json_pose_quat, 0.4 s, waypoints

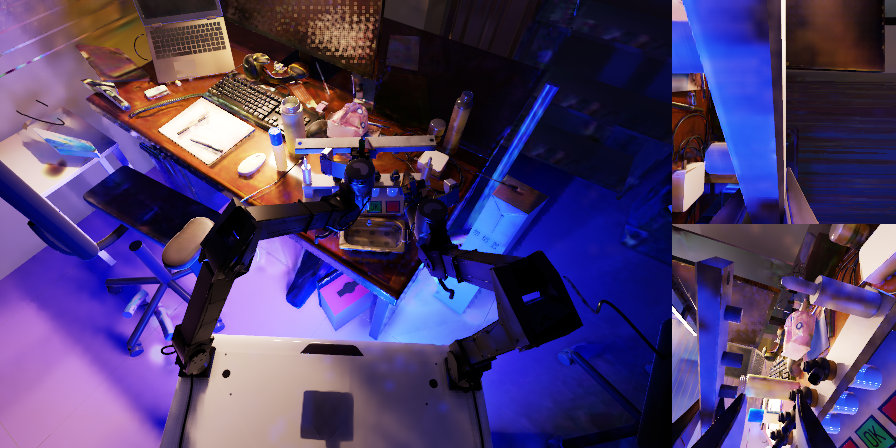R 411 -182 167, 99 14 -10, -6 -27 -96, 36. L 481 -74 221, 99 -10 0, 0 2 100, 17. Camera -177 -36 839, 56 3 -83, 5 -100 -1
{"right": {"position": [0.411, -0.182, 0.167], "rotation": [0.446, -0.616, 0.410, -0.503], "gripper": 0.036}, "left": {"position": [0.481, -0.074, 0.221], "rotation": [0.529, 0.520, 0.477, 0.471], "gripper": 0.017}}

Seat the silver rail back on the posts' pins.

{"right": {"position": [0.415, -0.188, 0.193], "rotation": [0.495, -0.567, 0.426, -0.502]}, "left": {"position": [0.481, -0.081, 0.202], "rotation": [0.525, 0.524, 0.475, 0.473], "gripper": 0.000}}
